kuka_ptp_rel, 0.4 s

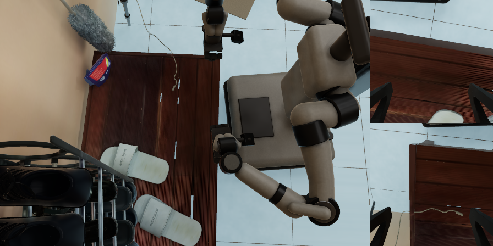R joints -17 82 -15 -142 -20 -47 -87, 354 -191 180, 0 -2 -100, 3 100 -2, 89. L joints -4 74 -6 -141 -23 -51 -90, 352 183 136, -1 -4 -100, -3 100 -4, 89. Torso joints 240. Base. Camera 497 389 1304, -2 -25 -97, -100 7 0

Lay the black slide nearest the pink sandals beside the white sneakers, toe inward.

L: PTP_REL {A1 1.84, A2 -7.86, A3 7.02, A4 6.48, A5 -4.96, A6 2.97, A7 12.08}
